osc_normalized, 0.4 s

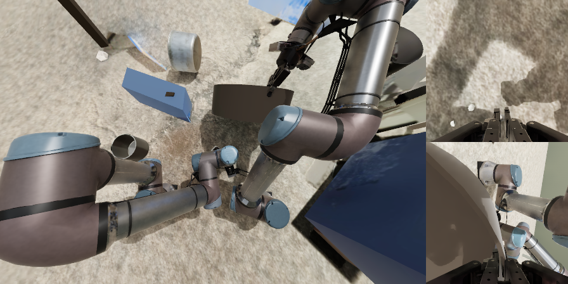R 489 -221 396, -78 41 -47, -52 -2 85, 6. L 227 -72 52, 0 0 -100, -34 94 0, 8. Camera 152 -31 837, 25 5 -97, 6 -100 -4

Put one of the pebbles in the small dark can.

[0.000, 0.000, -0.004, 0.000, 0.000, 0.000, 1.00, -0.001, 0.002, -0.008, 0.000, 0.000, 0.000, 1.00]
